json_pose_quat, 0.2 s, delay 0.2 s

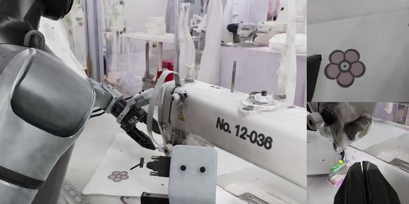R 185 -148 107, 72 70 -6, 70 -72 -1, 0. L 323 144 36, 47 -67 -57, -81 -59 2, 82. Camera -81 -429 345, 54 79 -29, 83 -56 0
{"right": {"position": [0.185, -0.148, 0.107], "rotation": [0.261, -0.676, -0.270, -0.634], "gripper": 0.000}, "left": {"position": [0.323, 0.144, 0.036], "rotation": [0.218, 0.791, -0.399, 0.409], "gripper": 0.082}}

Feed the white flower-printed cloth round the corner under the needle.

{"left": {"position": [0.334, 0.135, 0.019], "rotation": [0.257, 0.749, -0.471, 0.389]}}
